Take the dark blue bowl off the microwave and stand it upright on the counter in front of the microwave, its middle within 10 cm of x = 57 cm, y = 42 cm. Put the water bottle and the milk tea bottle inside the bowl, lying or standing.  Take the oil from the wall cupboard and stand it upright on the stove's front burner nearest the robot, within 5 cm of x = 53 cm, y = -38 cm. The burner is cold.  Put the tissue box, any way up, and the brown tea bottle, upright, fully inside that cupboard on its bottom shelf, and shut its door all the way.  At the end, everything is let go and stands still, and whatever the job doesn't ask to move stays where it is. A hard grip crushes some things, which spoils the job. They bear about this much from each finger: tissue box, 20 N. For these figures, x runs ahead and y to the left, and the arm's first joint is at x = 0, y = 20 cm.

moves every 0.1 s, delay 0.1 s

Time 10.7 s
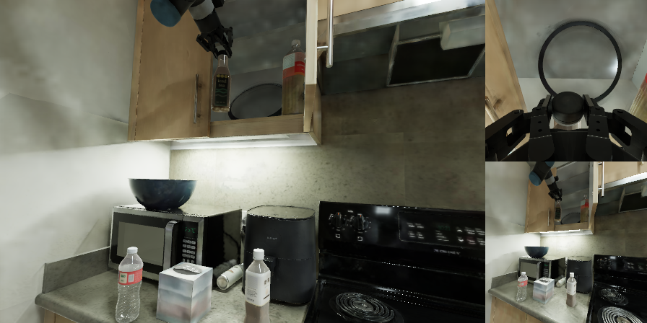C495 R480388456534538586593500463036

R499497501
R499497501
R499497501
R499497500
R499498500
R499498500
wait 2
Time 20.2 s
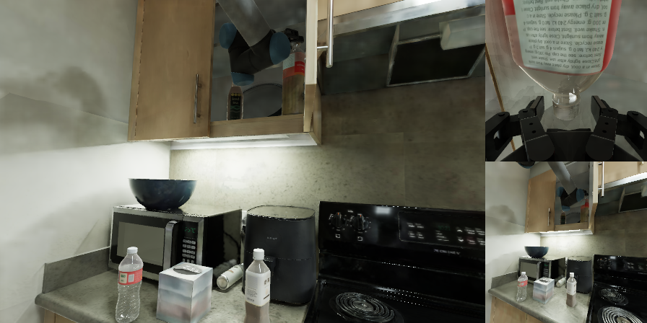C495 R549369464587480545454500589058

hold
R501500499500500500460
R501500500500500500460
R501499500500500500460
R500499500500500500460
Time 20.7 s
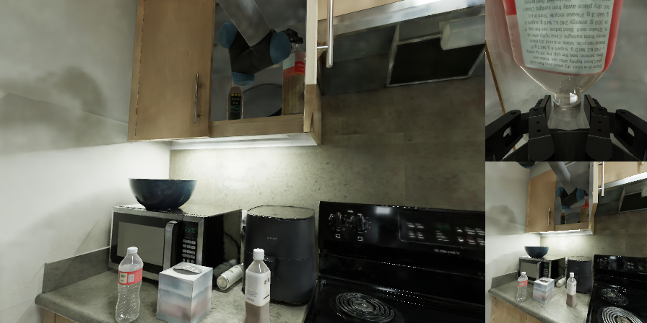C495 R549368464587480545454500589030

R497494498500500500470
R494489497500500500470
R480489489500500500470
R468491483
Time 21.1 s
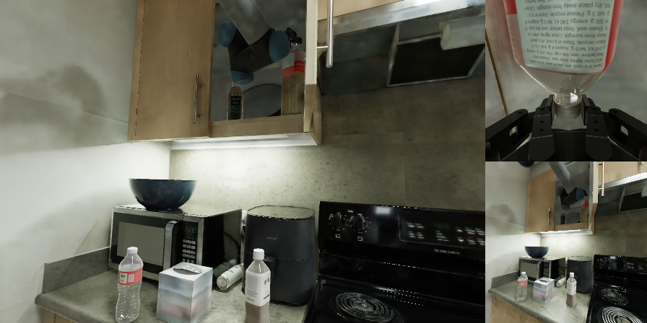C495 R548368463587481545454501589030

R454492476
R449490474
R445489471
R445489471
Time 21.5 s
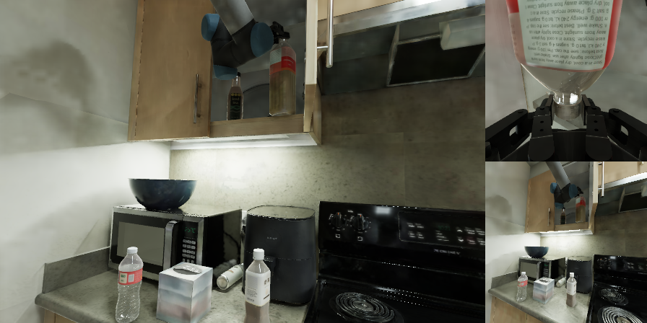C495 R533368455587481545454501589030

R445491471
R445493471
R454507470
R462519470
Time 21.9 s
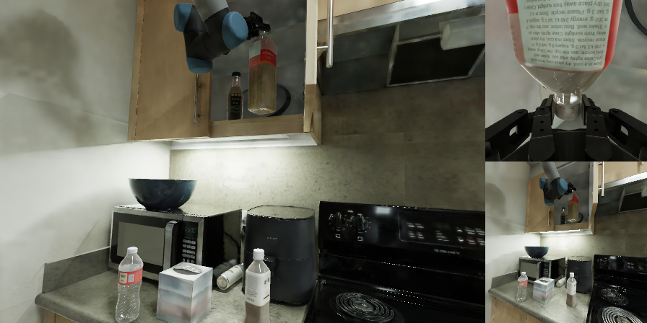C495 R512369443587481545454501589030

R480541473501499498490
R493554476
R505566479501498499490
R507567480
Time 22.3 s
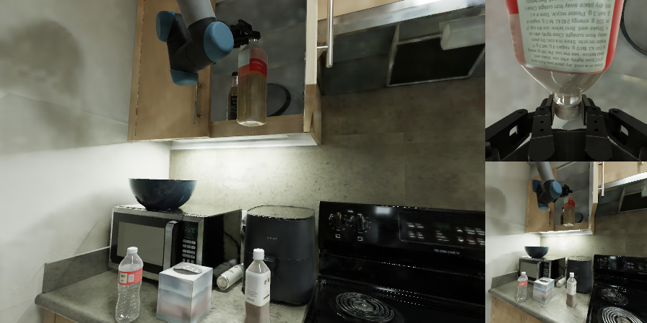C495 R508388434586480546453501588030

R509569480
R509569480501499499490
R510569480
R509569480501498499490
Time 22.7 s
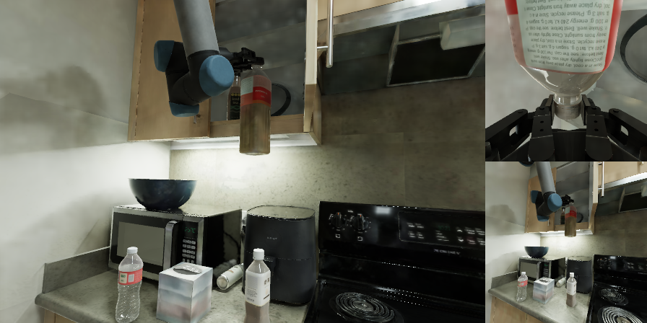C495 R511411428586480547452500588030

R510569480
R511568479
R516566477
R520564473
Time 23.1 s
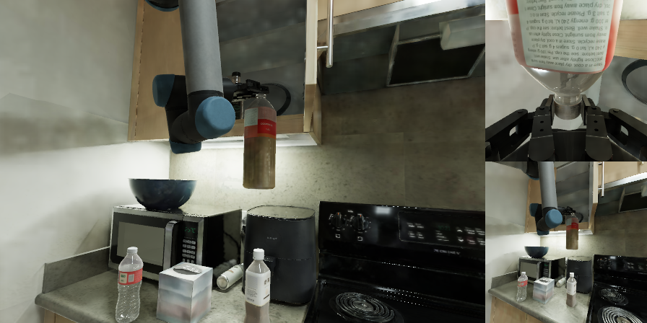C495 R516441419585480549450500587030

R529558468
R535554465500501499490
R544544461500503499490
R548538459500504499490
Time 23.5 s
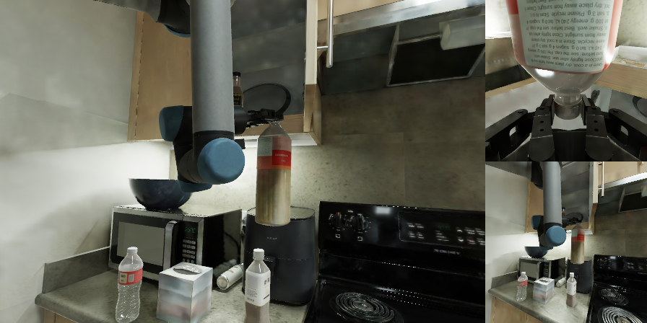C495 R527462407586480548451500587030

R554528456501504499490
R556524456501504499490
R558519455501504499490
R558519456500505500490
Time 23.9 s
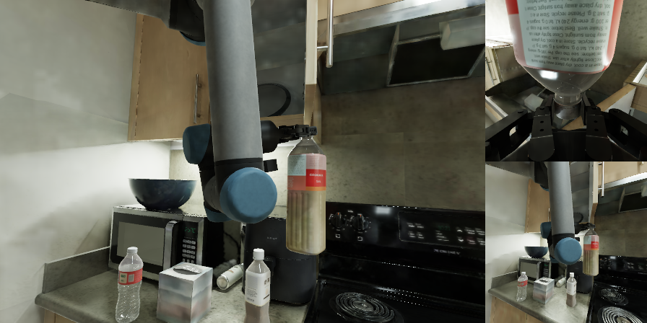C495 R547472391588480543456500590030

R557522456500505500490
R555526458500505499490
R548539463500504499490
R541549469500503499490
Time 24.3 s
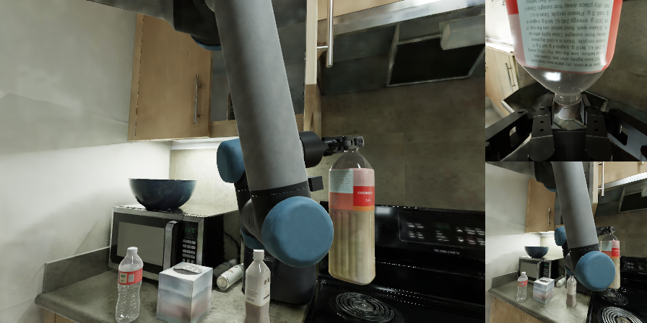C495 R567482376590480538462500592030

R526556480
R515555488
R505543496
R502530498
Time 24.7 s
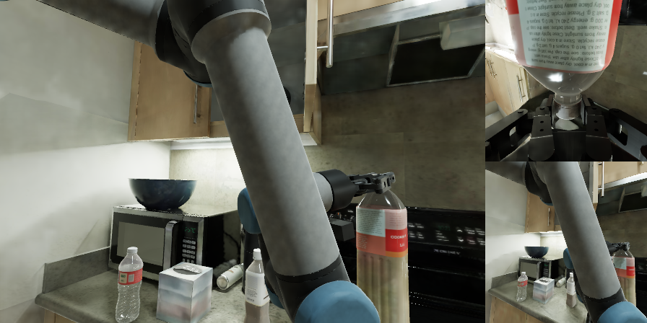C495 R574503370591480537463500593030

R500512500
R500503500
R501497500
R501496500
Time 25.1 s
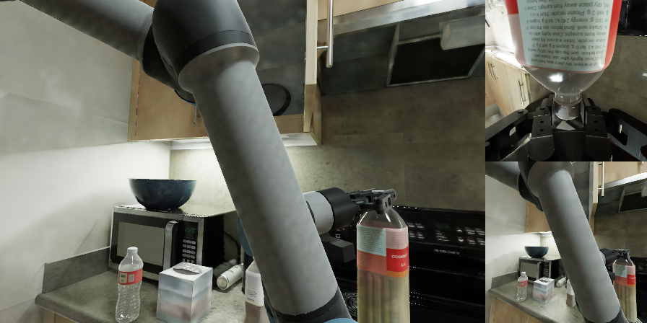C495 R574507370591480537463500593030

R501496500
R501497500
R501497500
R501498500
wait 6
R500505500
R500510500
R499515500
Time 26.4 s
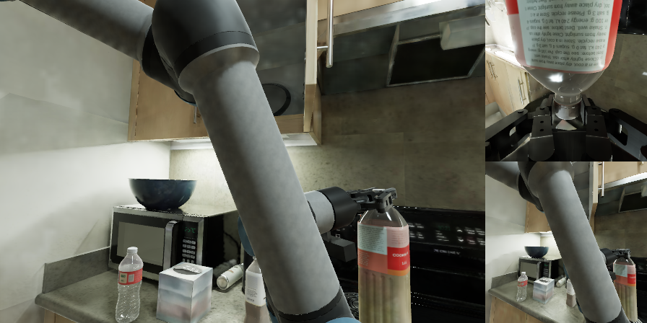C495 R574507370591479536463500593030

R498517500
R497517500
R497516500
R497511500
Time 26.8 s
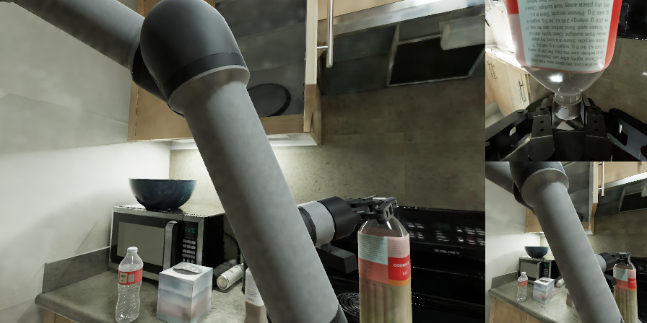C495 R574511370591479536463500593030

R498507500
R498504500
R498504500
R498504500
R498504500
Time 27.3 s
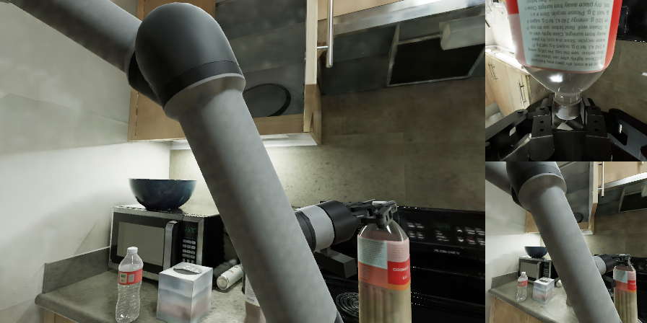C495 R574513370591479536463500593030

R499503500
hold
hold
hold
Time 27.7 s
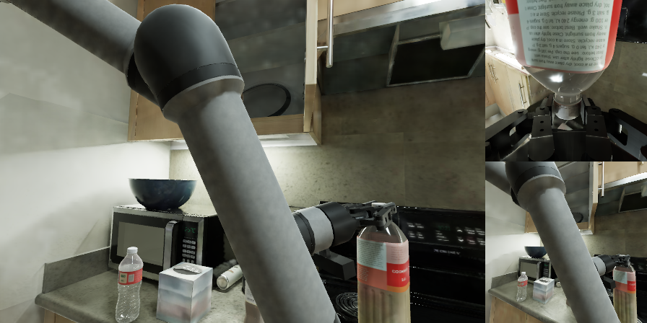C495 R574513370591479536463500593030

R499500500500500500528
R499500500500500500528
R500500500500500500528
R501499500500500500520
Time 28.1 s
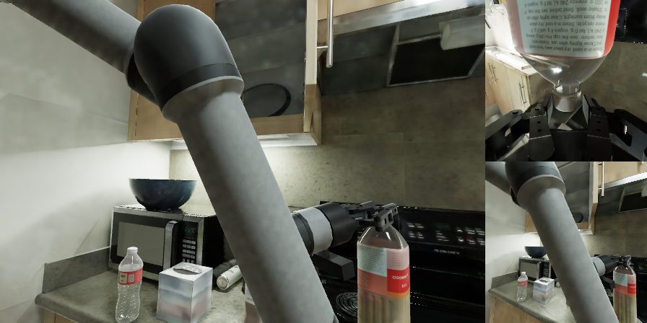C495 R573513370591479536463500593050

R491499496500500500508
R482499493
R471497488
R468496487
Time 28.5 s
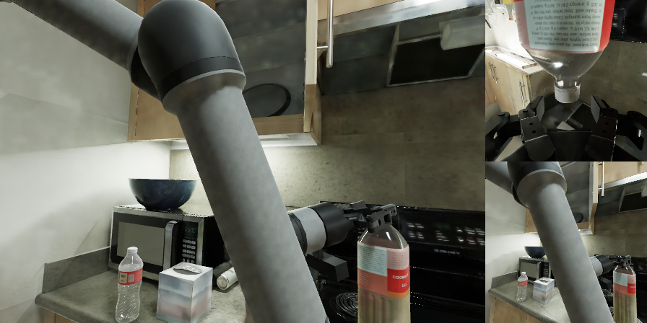C495 R568513368591479536463500593058

R471496488
R479497491
R490497495
R497498497
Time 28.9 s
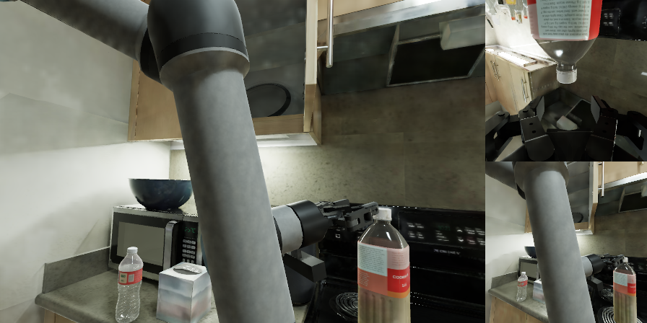C495 R559513364591479536463500593058

R502498499
R502499499
hold
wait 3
R492500503498502505487
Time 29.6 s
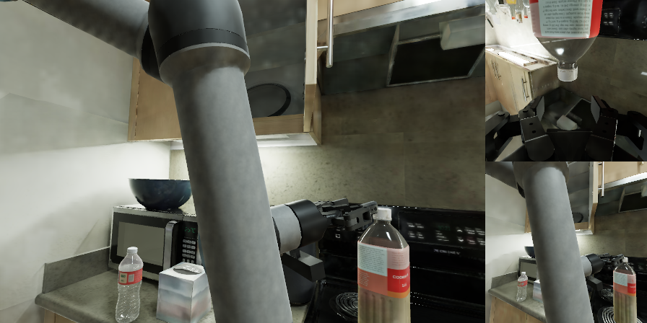C495 R559512364591479536463500593058

R483500505496504510487
R470501509494506518489
R464501510493507521500
R455501513492508526500
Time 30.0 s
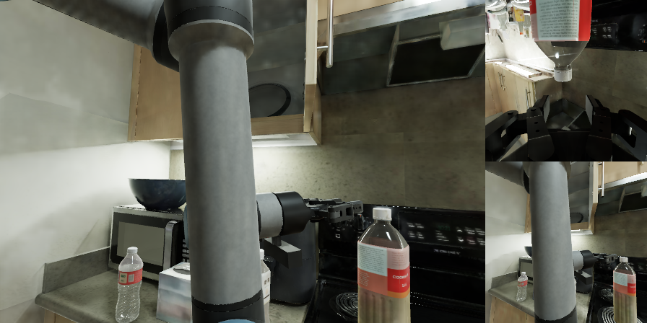C495 R550513366595499531469499595045

R452501515491509528500
R449501517492510530500
R449502517493510530500
R448504518494510530500
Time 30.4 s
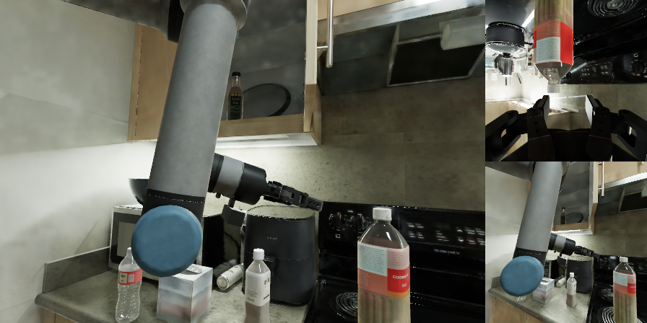C495 R533514371591536518481500598045

R449505520495510531500
R450507522496510531500
R451507524497510531500
R452510526498510531500
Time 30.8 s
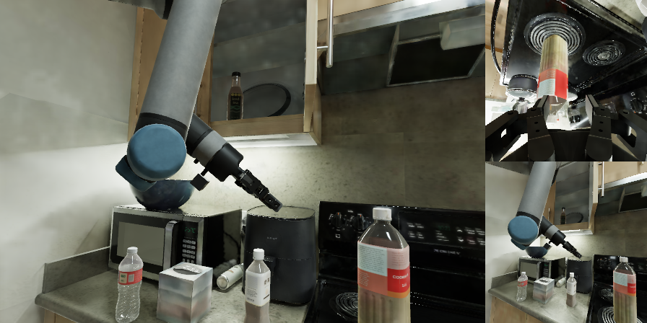C495 R515516379571570504494500600045

R452510528499510531500
R453512530501510531500
R454513531502510531500
R456516534503510531500
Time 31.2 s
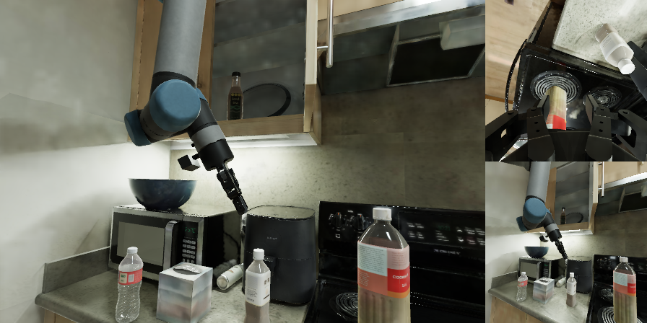C495 R498521389538592497507500600045

R457516536503509531500
R458517538505509531500
R458517537506510531500
R458517538507510530500
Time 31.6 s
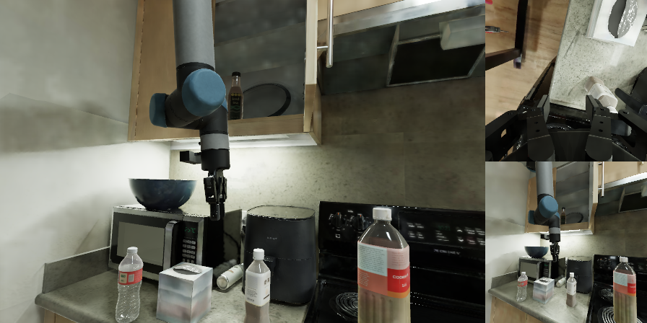C495 R484526400504600499518500598045

R458517538507510530500
R457527537508509530500
R456536536509509529500
R462553531508507524500
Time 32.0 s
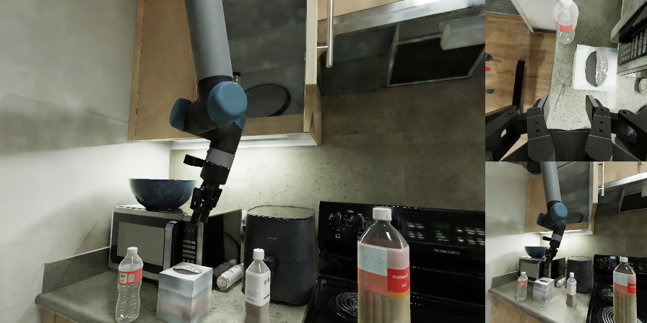C495 R468535415463592513532499595045

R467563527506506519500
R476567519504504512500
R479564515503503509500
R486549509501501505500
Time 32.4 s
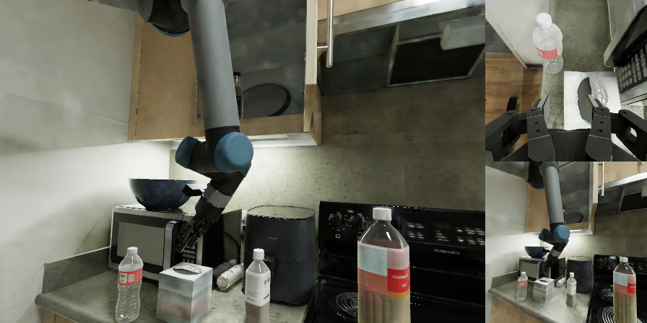C495 R460554423449583521538499593045

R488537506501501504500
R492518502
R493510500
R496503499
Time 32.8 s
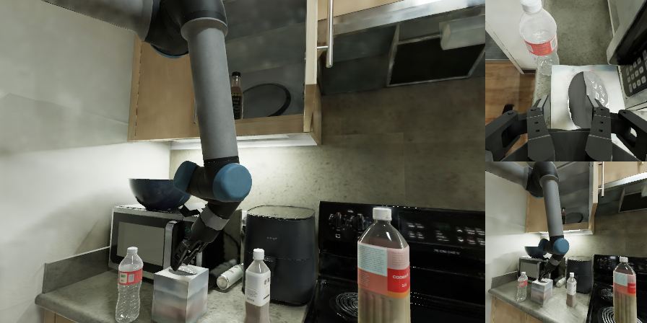C495 R457565426446581524539499592045

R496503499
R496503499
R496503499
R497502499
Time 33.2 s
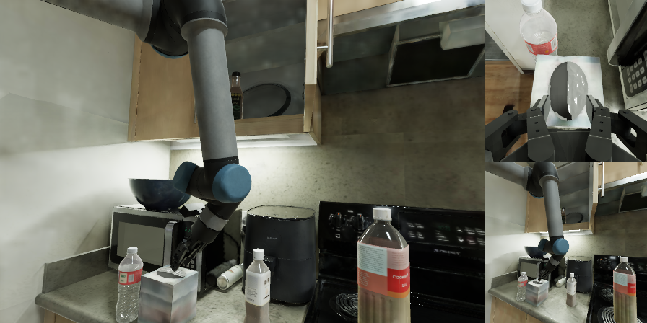C495 R457565426446581523539500592045

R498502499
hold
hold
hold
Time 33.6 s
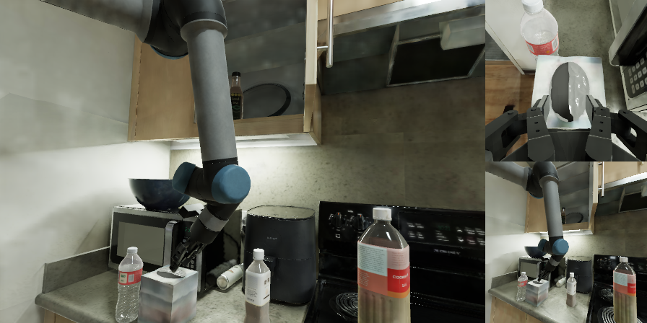C495 R456566425446581523539500592045

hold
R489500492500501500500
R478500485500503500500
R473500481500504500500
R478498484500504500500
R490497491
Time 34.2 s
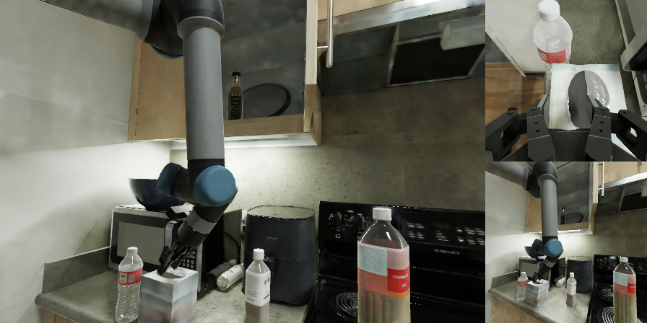C495 R447567419446581525542500591045

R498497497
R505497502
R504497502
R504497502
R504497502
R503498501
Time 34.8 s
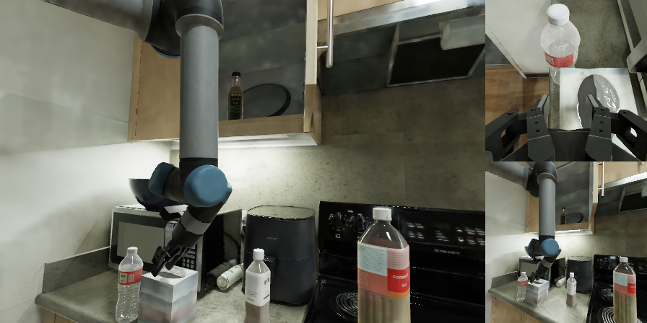C495 R446566418446581525543500590045

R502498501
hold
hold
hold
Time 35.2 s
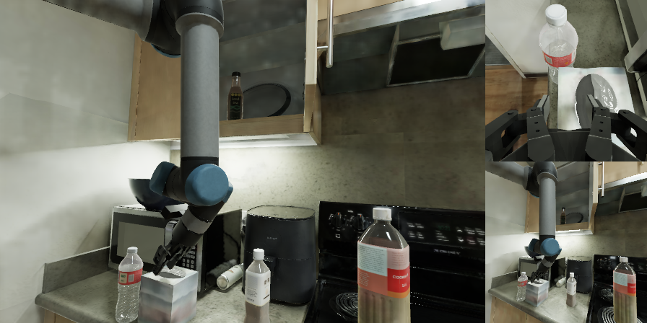C495 R447566419447581526543500590045

hold
R497511501
R494521502
R488528504
R484528505
R482526506
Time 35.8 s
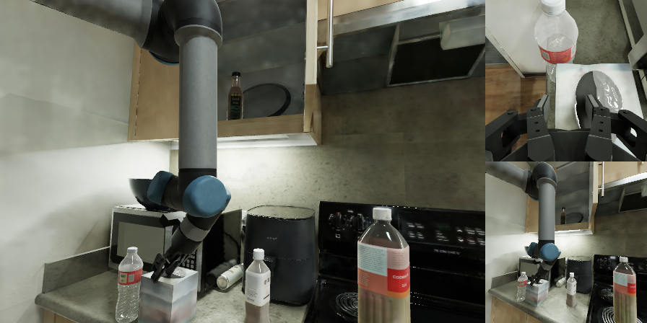C495 R444573420447581526544500590045

R483524505
R488515502
R493508500
R496503499
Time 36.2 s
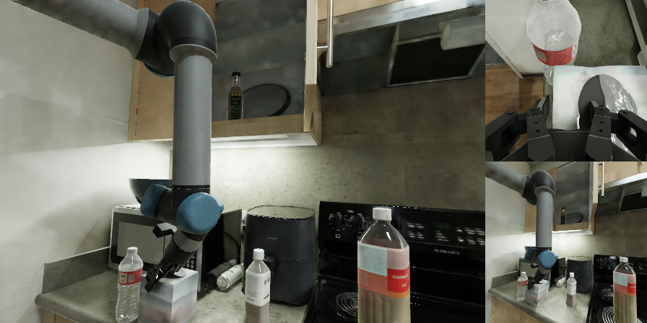C495 R441578422447581526544500590045

R496503499
R496503499
R496503499
R497502499
R498501499
hold
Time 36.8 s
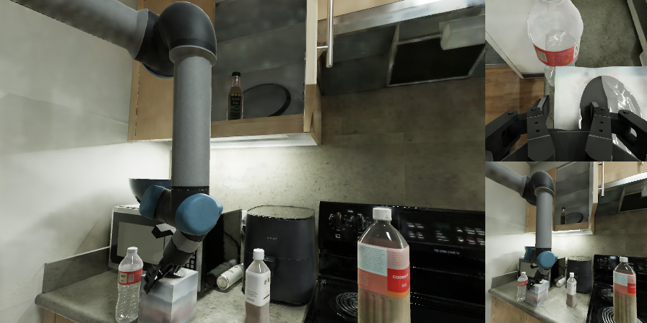C495 R440579422447581526543500590045

hold
R499501500500500500480
R499501500500500500480
R500500500500500500482
hold
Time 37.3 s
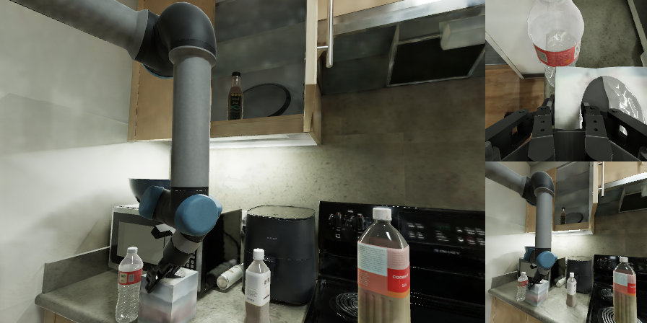C495 R440579422447581526543500590025

R503488499
R506476498
R511459496
R514450496
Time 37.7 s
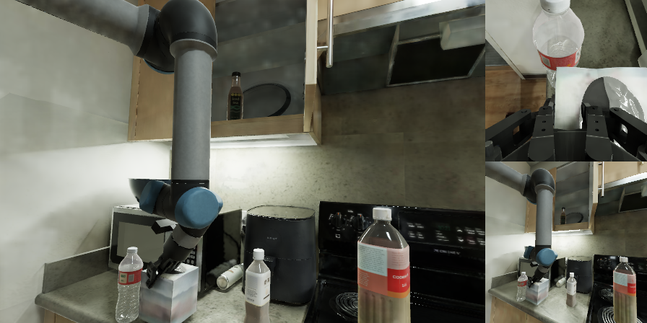C495 R440574421446580525543500590024

R514455497
R512466498
R508483500
R506491500
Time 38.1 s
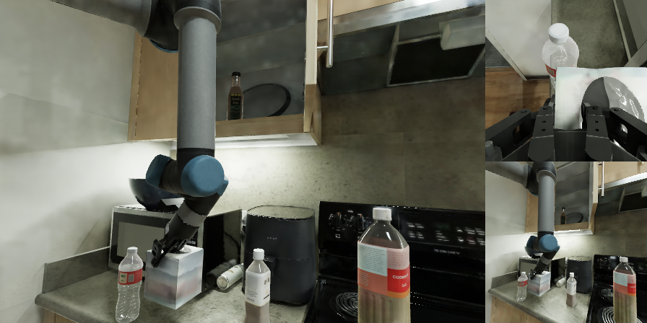C495 R444560420446580525543500590024

R504497501
R504497501
R504497501
R504498501
R503498500
R502499500
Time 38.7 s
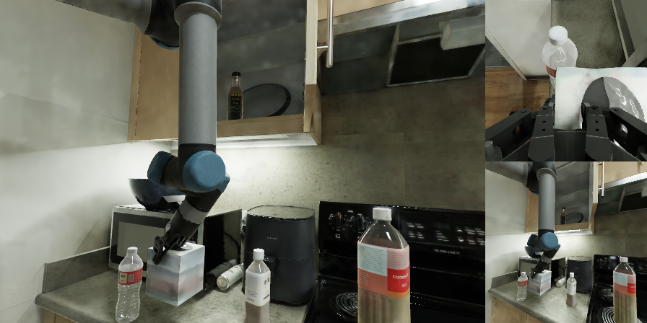C495 R444559420447581526543500590024

hold
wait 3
R504488499
R507476498
R513455496500501500500
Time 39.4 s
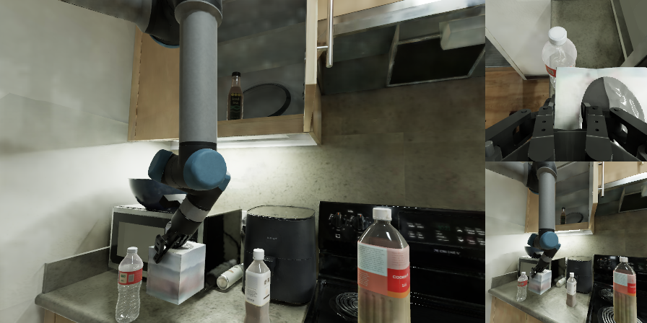C495 R446555419447581526543500590024

R516443495500502500500
R517431496500507500500
R517428498500512500500
R514425501500519500500
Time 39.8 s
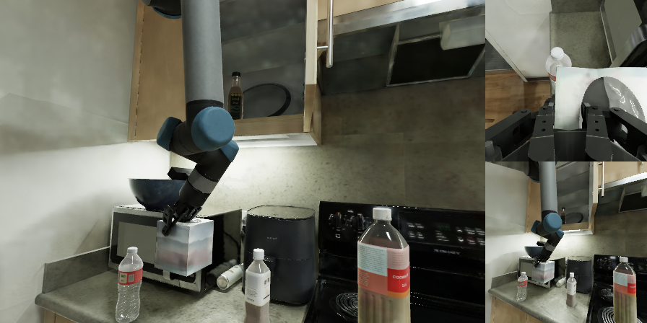C495 R451533418449581529550500587024

R513424504500524500500
R510428507500529500500
R508433509500531500500
R506439510500533500500
